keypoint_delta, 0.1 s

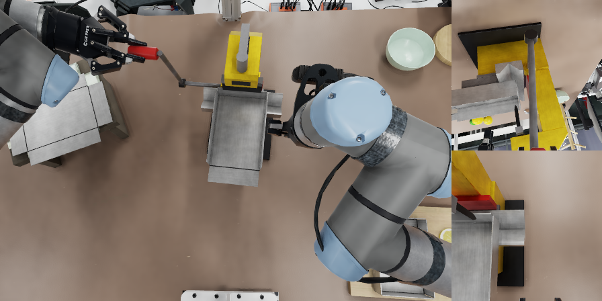R 121 599 181, -1 98 22, 99 4 -11, 32. L -207 514 338, 88 48 -2, 12 -17 98, 28. Camera 833, -5 97 23, 100 5 0

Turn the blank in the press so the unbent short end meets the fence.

R444515511496501497505501496 L500500500501499504499501496
